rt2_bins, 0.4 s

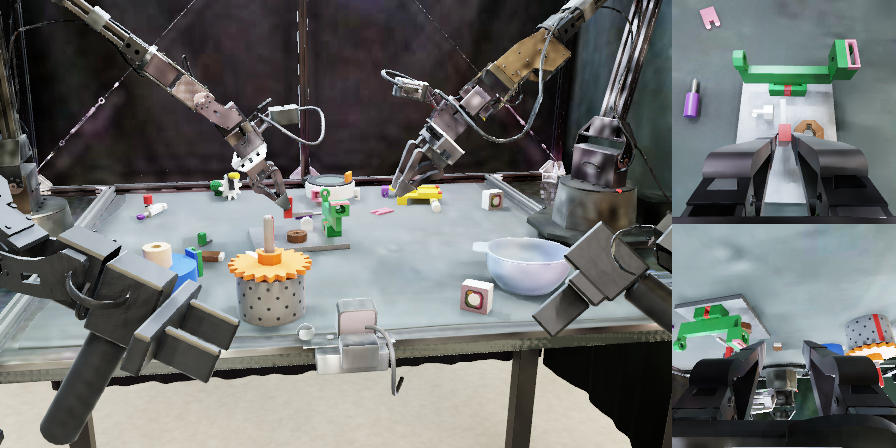R -72 -113 130, 6 68 -73, -99 11 2, 32. L 55 66 70, 7 -59 -80, -99 -13 0, 9. Camera -1022 106 369, 95 -11 -30, -12 -99 0

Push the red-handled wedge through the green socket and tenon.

0 126 127 130 127 127 128 119 128 129 119 128 128 128 255
